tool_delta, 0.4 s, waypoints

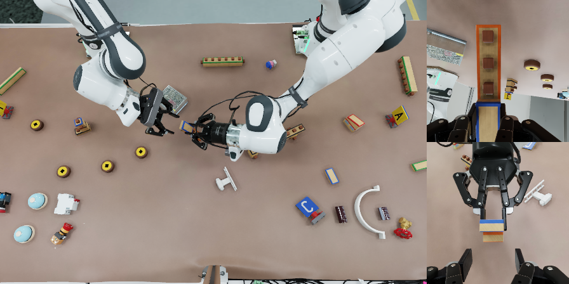R -163 858 391, 64 76 -6, -27 15 -95, 60. L -105 875 379, -86 41 30, -26 15 -95, 31. Camera 1038, -2 94 35, 100 2 0

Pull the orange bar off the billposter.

R501498559500500500499 L499499501500500500469
